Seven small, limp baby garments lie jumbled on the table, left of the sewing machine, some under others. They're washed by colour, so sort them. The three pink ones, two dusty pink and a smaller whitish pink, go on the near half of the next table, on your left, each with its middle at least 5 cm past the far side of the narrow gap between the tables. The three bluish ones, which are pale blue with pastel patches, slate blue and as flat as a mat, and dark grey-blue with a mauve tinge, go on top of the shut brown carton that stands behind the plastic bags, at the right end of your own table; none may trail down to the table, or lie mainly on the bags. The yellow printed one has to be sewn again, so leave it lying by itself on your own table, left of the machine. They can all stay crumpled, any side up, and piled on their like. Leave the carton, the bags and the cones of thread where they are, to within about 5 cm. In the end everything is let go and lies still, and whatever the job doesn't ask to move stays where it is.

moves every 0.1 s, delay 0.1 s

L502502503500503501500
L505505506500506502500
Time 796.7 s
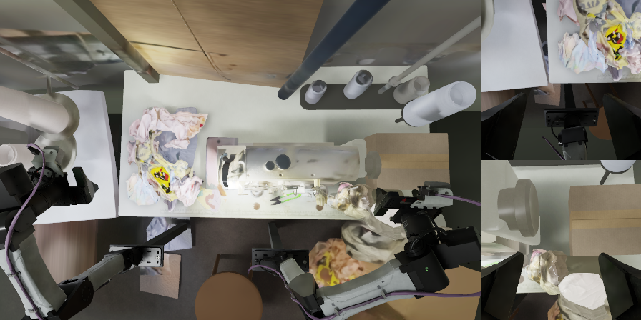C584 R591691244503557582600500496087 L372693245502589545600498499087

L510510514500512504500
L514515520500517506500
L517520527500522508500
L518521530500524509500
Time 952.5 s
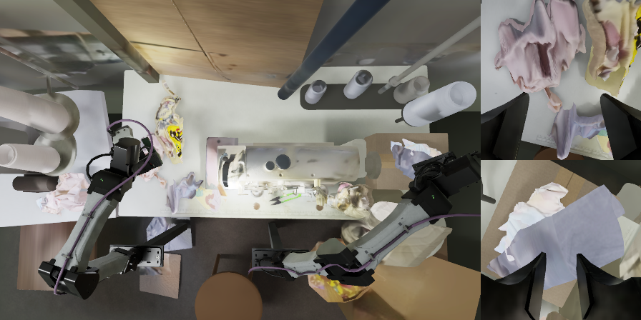C584 R627715257562573529544498410034 L402736267485587547594497534081

R475525496495498513500 L486495486500498505500
R475525496495498513500 L486495486500498505500
R475525496495498513500 L486494486500498505500
R475525496495498513500 L488494489500498505500
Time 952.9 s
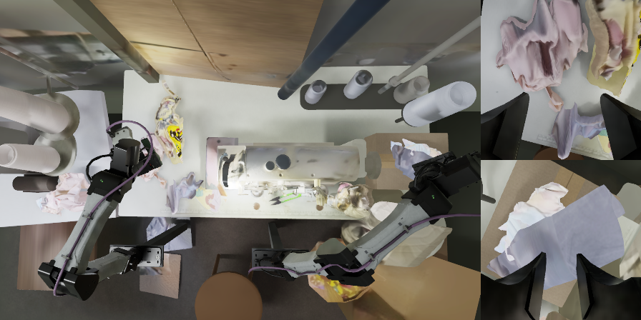C584 R627715257562573528544498410034 L401736266484587547594498535081

R475525497495498513500 L491496492499498504500
R476525497495498513500 L494501494498499503500
R476525497495498513500 L497504496
R476525496495498513500 L499503498
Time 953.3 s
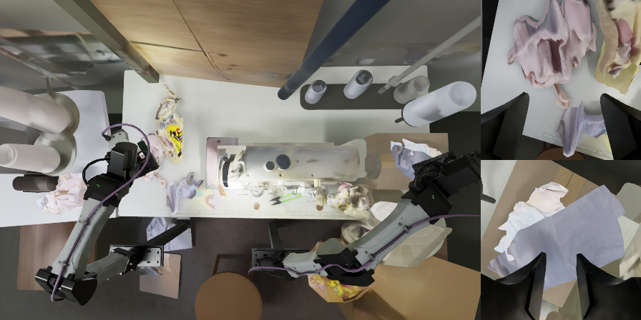C584 R627715257562573528544498410034 L398734264480586547593501537081

R476525497495498513500
R475525497495498513500
R476525496495498513500
R476524497495498513500
R476524497495498513500
R476525497495498513500
R476525497495498513500
R476525497495498513500
R500500500500500500500 L500500500
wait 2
R498502500
R498502500
R498487499500500499500 L498512505498500499500
R498472498502500497500 L495524510497499499500
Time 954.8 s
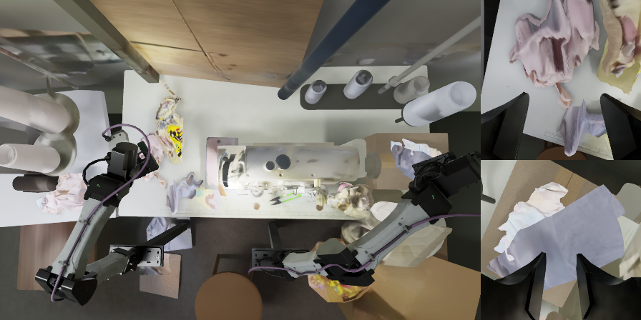C584 R627715257562573528544498410034 L398734264480586547593502537081

R497458497503499495500 L494535514495499498500
R498446496504498493500 L493541518495499497500
R502436495505498490500 L495539520497500496500
R500431491506493488500 L499531519500501495500
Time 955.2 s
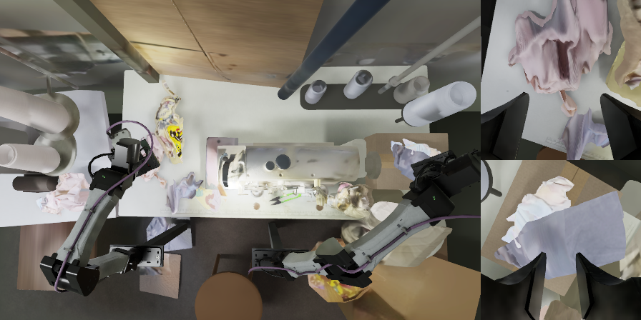C584 R624709258560574530546499411034 L395744265478589540592505539081

R495434489505487489500 L501526517501501495500
R495449487503488491500 L502517514502502496500
R492443486504485489500 L502515512502502496500
R492440483505483488500 L502515509502502497500
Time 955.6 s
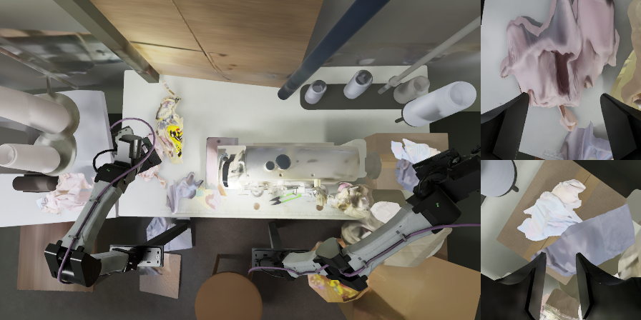C584 R620702259555574539556502417034 L395751267480590539592504539081

R495441481506486487500 L502514508501501497500
R495437481507487486500 L502515508
R495438483507487485500 L502514508
R495441484506488486500 L501514507
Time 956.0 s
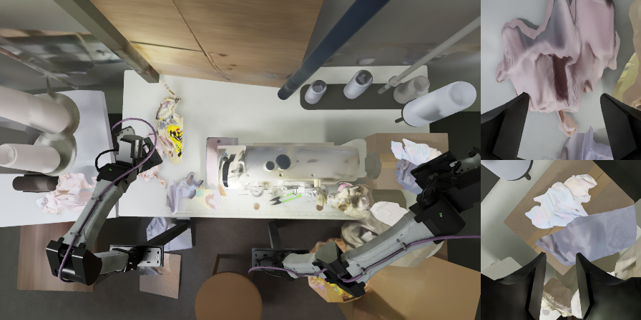C584 R616698257547574548568504427034 L395753268480590539592504539081

R496444485506489486500 L501513506
R500448485506493486500 L501510507
R501452485505494486500 L501510507
R501452484505495486500 L501511507
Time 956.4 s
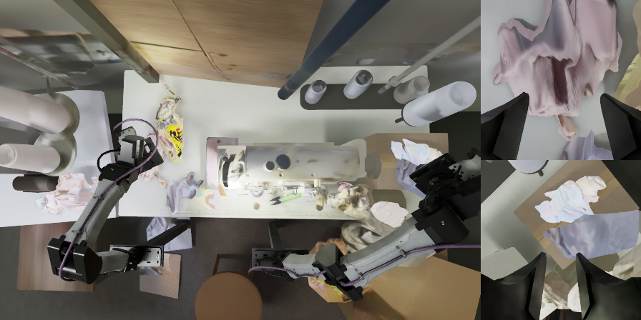C584 R613695257541574554576506435034 L395755268480590539592503539081

R501449484506494486500 L501513506
R501448484507494485500 L501513505
R502449484506495485500 L501512505
R503455485505497486500 L501510506
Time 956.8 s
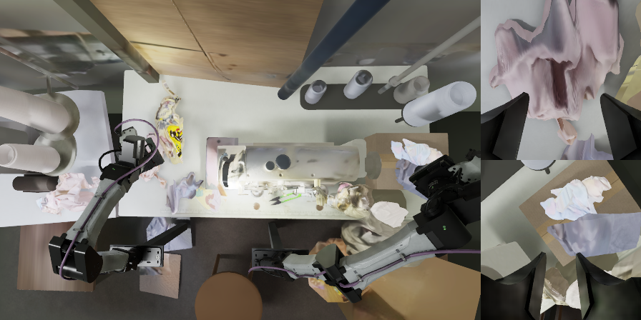C584 R611692256537573557580506440034 L395757268480590539592503539081

R505456486505498486500 L501508507
R507459486505500487500 L501507506
R508460486505501487500 L501507505
R509462487505501487500 L501506505
